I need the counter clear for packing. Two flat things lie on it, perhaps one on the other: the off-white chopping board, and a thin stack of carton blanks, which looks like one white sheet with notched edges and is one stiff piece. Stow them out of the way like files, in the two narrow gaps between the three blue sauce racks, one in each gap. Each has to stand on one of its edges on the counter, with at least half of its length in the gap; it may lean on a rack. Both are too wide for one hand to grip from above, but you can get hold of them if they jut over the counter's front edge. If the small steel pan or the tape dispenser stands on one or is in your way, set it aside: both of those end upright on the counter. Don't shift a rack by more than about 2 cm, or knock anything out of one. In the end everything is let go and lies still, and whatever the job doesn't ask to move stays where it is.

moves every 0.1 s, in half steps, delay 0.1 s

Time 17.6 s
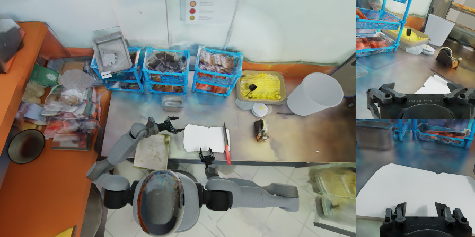C570 R557811306494553585599494510057e635720228 L518781341589534530541467415102e389774256

R612484461490508497500 L628556500501514510500e568504592
R612484459486508497500 L624560504503516514500
R610482461484506499500 L626564504505520518500
R604480462484504501500 L622568503507524524500
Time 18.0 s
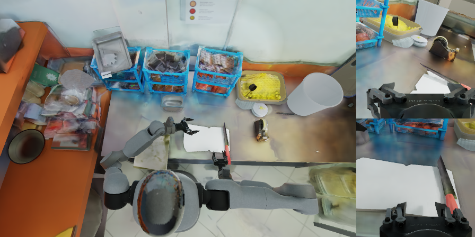C570 R577809300500558581600494504057e636697228 L541790341590538523535470411102e403777271

R592484464484502501500e463376524 L606566502508530528500e582444625
R578490467484500501500e463400518 L594562500508534530500e580420629
R543496477488498503500 L557544507505524522500
R521500485492498504500 L534528496499514514500
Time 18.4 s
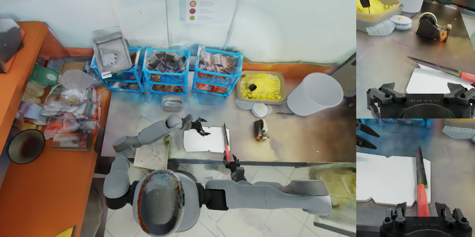C570 R595806292499568573600498503057e629671232 L566802339584554505518480404102e421768294

R504502494 L510518497498506506500e512474527
R506502498e499498486 L504504500e501482516
Re501502486 L496504506
L498504504
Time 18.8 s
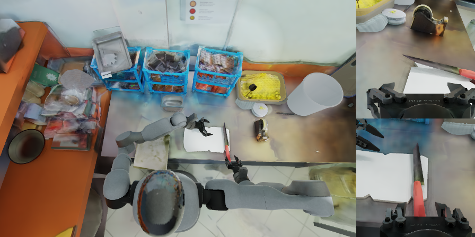C570 R596806291498570571600500503057e627668231 L569804339582557501514480403102e425763300

hold
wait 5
R500522508500496500500
R499544516502490500500
R499548518502490500493
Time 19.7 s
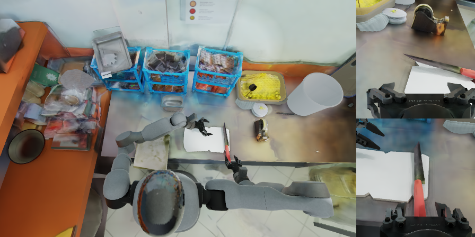C570 R596808291496570571600500506057e628671230 L569805339582557501514481403102e425763300

R499544512500494500493
R499534510498498500489e513540483
R500528506498500498493e511534483
R502512506502502500461
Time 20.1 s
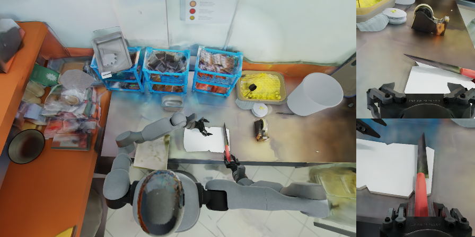C570 R596817294493570571600500510047e632680228 L569805339582557501514481403102e425763300

R502506502502500500464
R502500502500500500475
R502500502500500500485
R502500502500502500485
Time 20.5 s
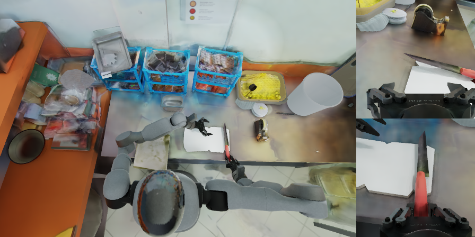C570 R595818294493570571600500510025e633682228 L569805339582557501514481403102e425763300

R502500502500502500485
hold
hold
hold
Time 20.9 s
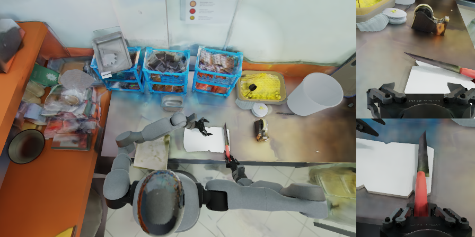C570 R596818294493570571600500509025e632682227 L569805339582557501514481403102e426763300

R500494502 L518520497500502504500
R500490504498500498490 L536540496
R500488504496498498490 L556554495
R498486504496498500490 L560564498e561486518
R500488502496500500490 L538558496e537480518
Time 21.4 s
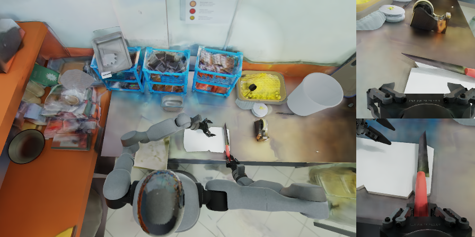C570 R596817294494572569600500509025e632679227 L578811338582558500513481403102e433763301

R498488502496500498490 L508546504
R498492502496500500490 L489524489500500500500
R498494500496500500490 L484506461
R500496500e497494488 L472500436498504498500e450502495
